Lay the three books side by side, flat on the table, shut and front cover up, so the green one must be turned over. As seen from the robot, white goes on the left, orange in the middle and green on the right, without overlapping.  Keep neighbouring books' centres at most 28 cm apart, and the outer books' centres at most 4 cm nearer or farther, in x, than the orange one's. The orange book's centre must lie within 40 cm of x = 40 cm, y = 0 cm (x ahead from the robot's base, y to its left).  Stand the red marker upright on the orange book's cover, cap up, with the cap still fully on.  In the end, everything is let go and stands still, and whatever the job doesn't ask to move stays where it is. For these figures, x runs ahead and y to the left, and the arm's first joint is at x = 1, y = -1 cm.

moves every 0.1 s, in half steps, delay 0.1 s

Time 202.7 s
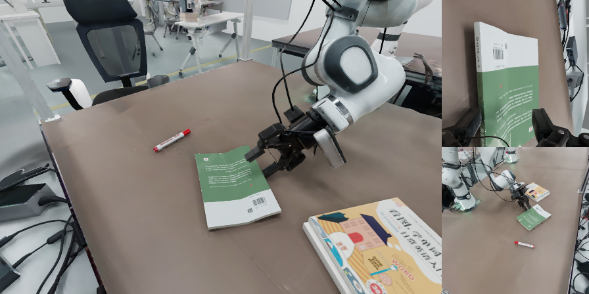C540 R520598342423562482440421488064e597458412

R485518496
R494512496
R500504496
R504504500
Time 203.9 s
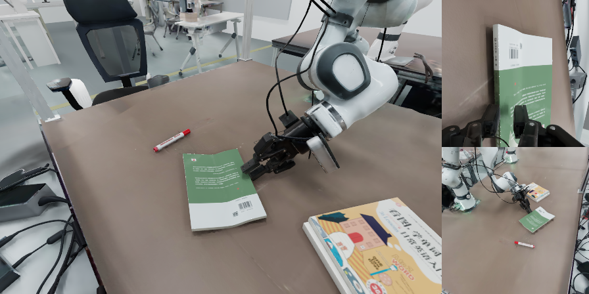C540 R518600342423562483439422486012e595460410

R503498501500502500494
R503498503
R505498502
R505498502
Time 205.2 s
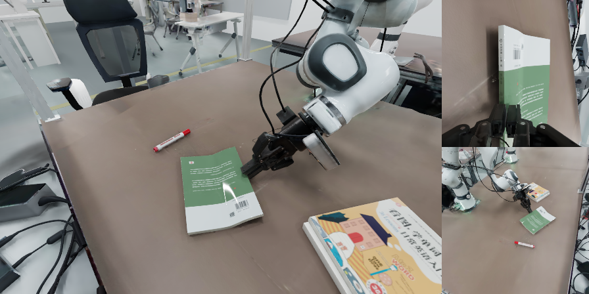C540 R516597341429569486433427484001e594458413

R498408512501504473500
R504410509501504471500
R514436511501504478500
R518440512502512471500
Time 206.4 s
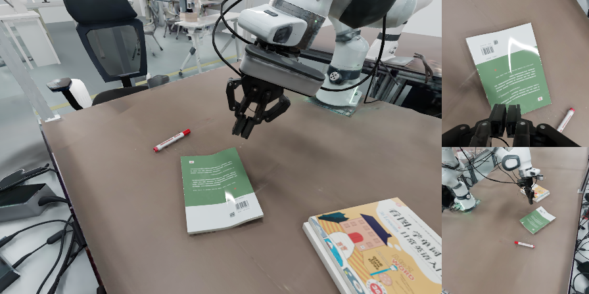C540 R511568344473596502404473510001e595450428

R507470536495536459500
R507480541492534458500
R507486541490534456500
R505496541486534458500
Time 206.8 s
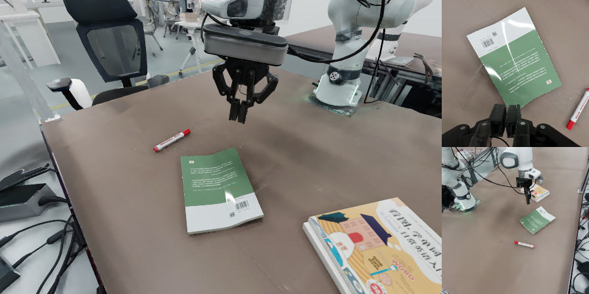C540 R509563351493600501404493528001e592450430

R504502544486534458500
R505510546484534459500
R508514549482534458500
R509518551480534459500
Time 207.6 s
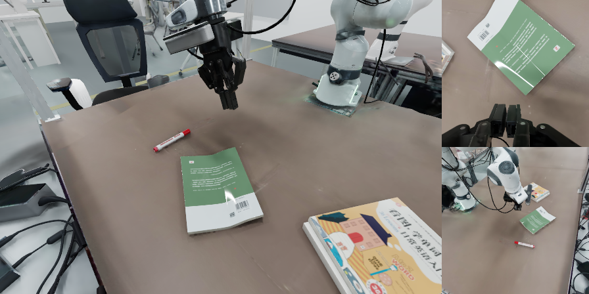C540 R506566368527593477425536556001e584452438

R521536552477530467500
R523528538480524474500
R522526525484516479500
R522522515486510482500
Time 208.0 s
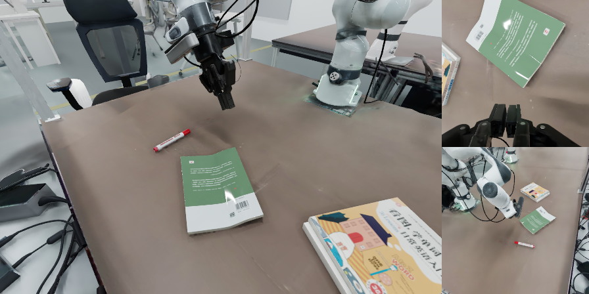C540 R505571378535585462440552561001e579453443

R523520507488506483500
R519518505489504485500
R519516505490504487500
R517512504491504489500
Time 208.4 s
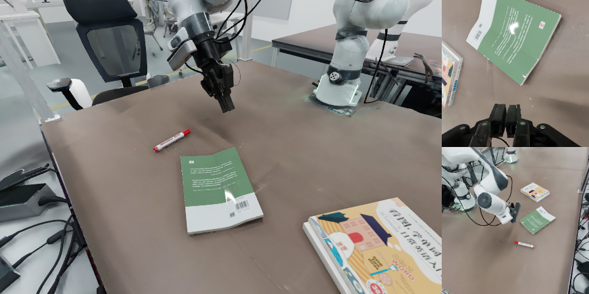C540 R506575381538581456445558560001e577455444

R514510503491502489500
R514508503493502488500
R515506500493502490500
R514502496494502492500
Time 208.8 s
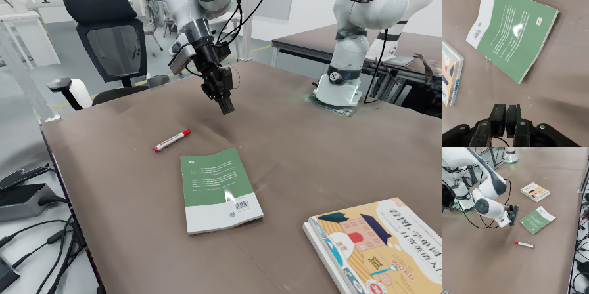C540 R506577383540579453448562559001e575456445

R512498493495502493500
R513494490497500493500
R513494490497500493500
R513494490497500493500
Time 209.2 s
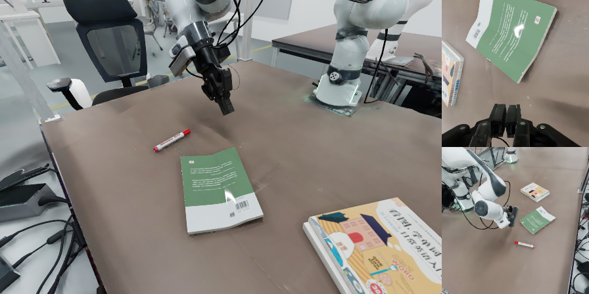C540 R506578383540578452448563559001e574457445

R513494490498500495500
R511494491498500495500
R511494491498500495500
R511494491498500495500
R513496490498500495500
R514496492498500495500
R512496493
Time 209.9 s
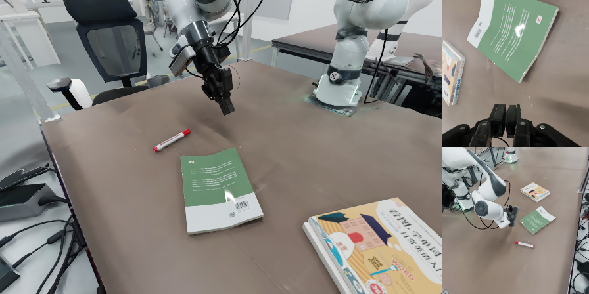C540 R506578383541578452449563558001e574457445

R509498492
R509498492
R508498492
R508498492
R508498492
R508498492
R508498492
R507498495
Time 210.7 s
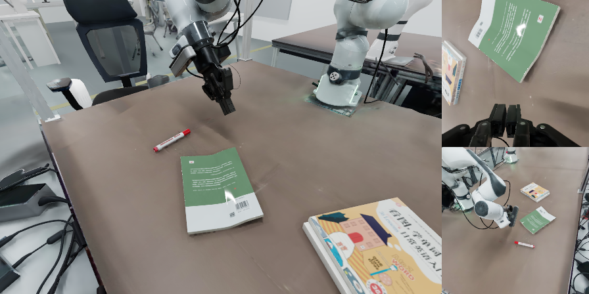C540 R507578382542577452449564558001e574457445

R505500496
R503500497
hold
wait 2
R503496492506494513540
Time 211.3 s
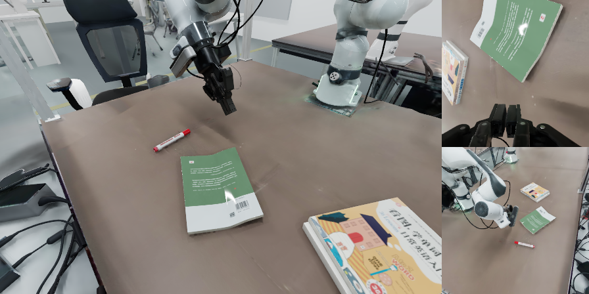C540 R507577382542576451450565558001e574457445

R504492485509486526540
R504492479515480539540
R511490480519476548540
R520488480523476553540
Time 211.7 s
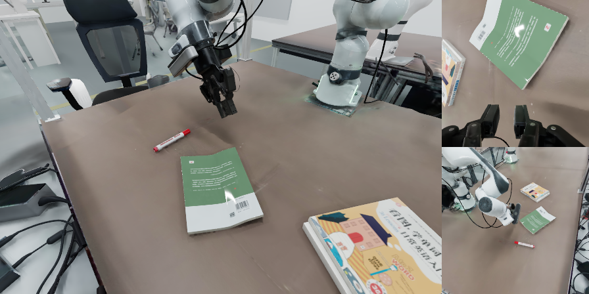C540 R506578377537581455441558555024e576456443

R527488482522474556536
R530490478522474556526
R531492476521474554517
R529496472521476554507
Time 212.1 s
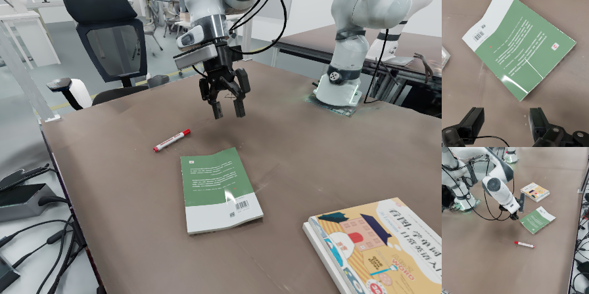C540 R507578370521592466422536551061e584451439

R528496468521478552500
R527498462519478553500
R528496455519478553500
R527496451517476554500
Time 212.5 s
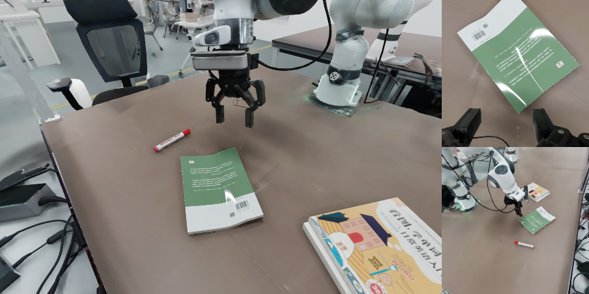C540 R510580363501597477410511542064e590449436

R528494449514476553500
R527494447513476551500
R525496448513476551500
R525498443511476550500
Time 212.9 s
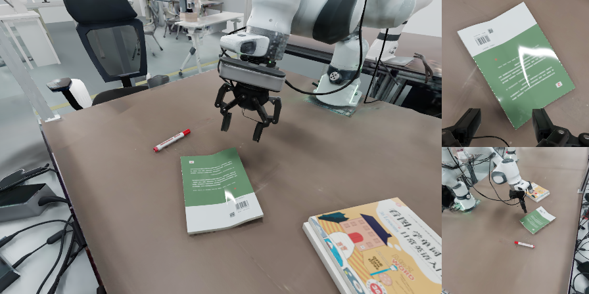C540 R512581354479597485406484530064e594449432

R525504437510474548500
R526512434509474546500
R524518431508472544500
R520520430508472544500
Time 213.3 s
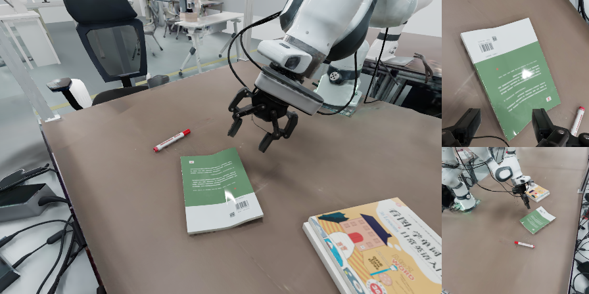C540 R515582347456589490411458516064e598449425

R517522429510472544500
R512518447506480530500
R509518457508480529500
R508516464508480529500
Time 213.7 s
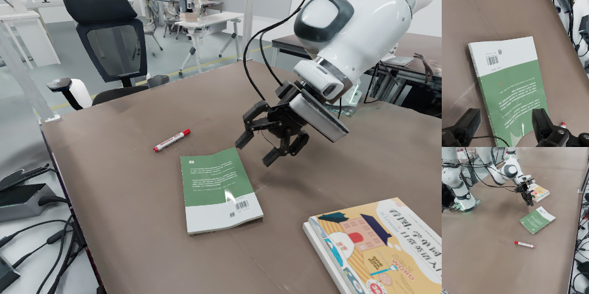C540 R517584339440579489420440503064e602453417

R507514471506482530500
R511516476504484524500
R514518477504486520500
R511520480504486518500
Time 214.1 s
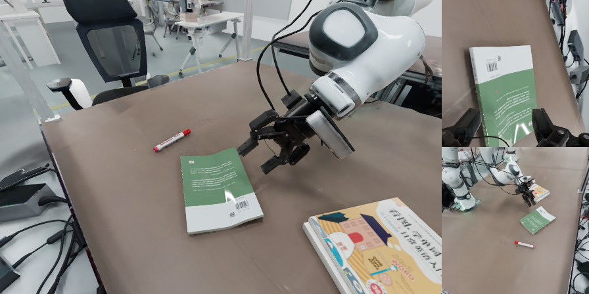C540 R516586335430570488430429495064e604455411

R512520482504486518500
R513522484503486516500
R513518485503488512500
R512514488501492508500
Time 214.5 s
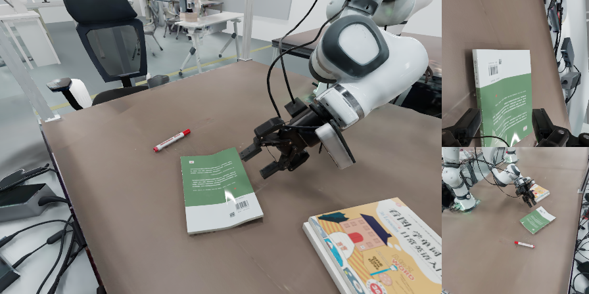C540 R517588333424564486437423489064e605458408

R511508491499494503500
R512506493498494501500
R513506494497494499500
R514506496497494499500
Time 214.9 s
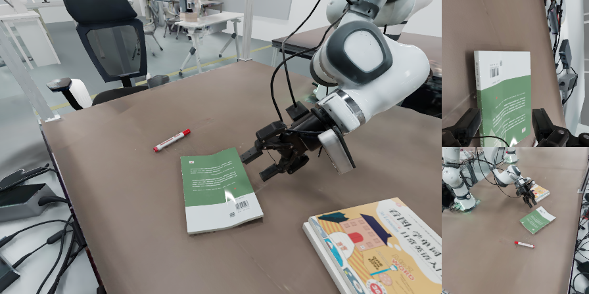C540 R516589332423562486439422488064e606459406

R514506496
R514506496
R514506496
R515508495
R515508495
R516508497
R515508500
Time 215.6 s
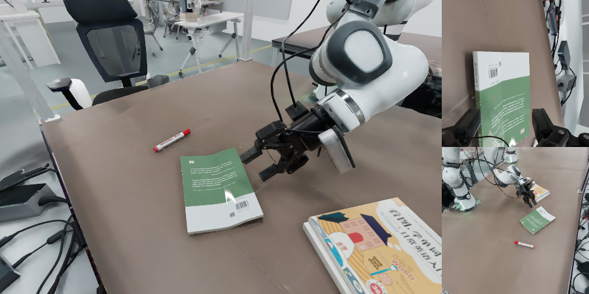C540 R516589332422561486440421488064e606459406

R515508500
R515508500
R515508500
R515508500
R515508500
R514508503
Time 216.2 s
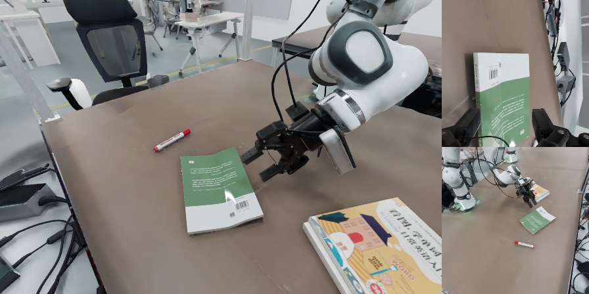C540 R517589332422561485440421487064e606459406

R510506502
R507504501
R505502502
R505502502
R505502502
R505502502
R505502502
R505502502
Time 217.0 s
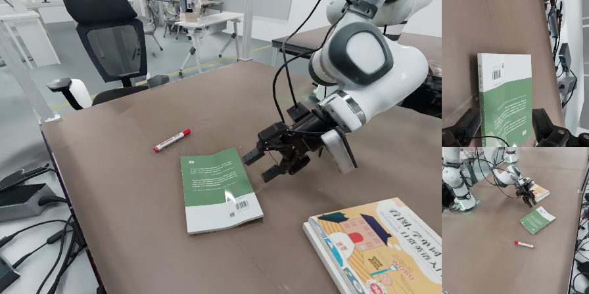C540 R518590332423562484440421487064e606459406

R501506502
R498510501
R494514501
R491520500
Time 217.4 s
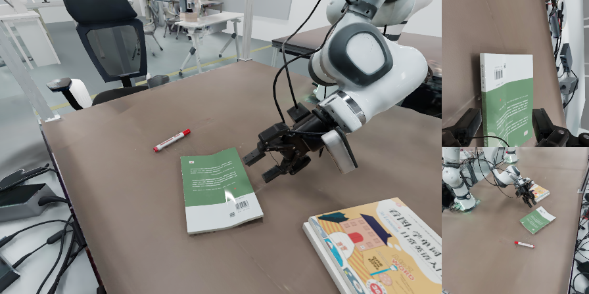C540 R518590332423562484439422487064e606459406

R488522498
R485524496
R484520494
R483518490
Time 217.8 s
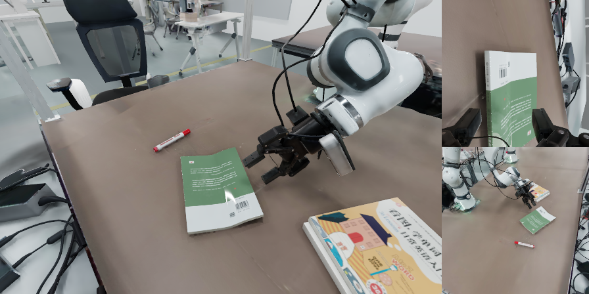C540 R518593333423562484439422487064e606460405

R483520490
R482520488
R482522488
R483518490
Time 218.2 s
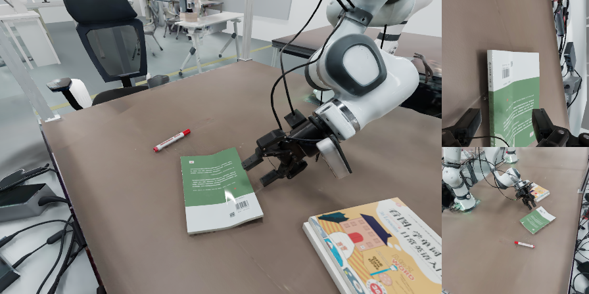C540 R518595333423562484439422487064e606461403

R484520489
R487520490
R487520490
R489522490
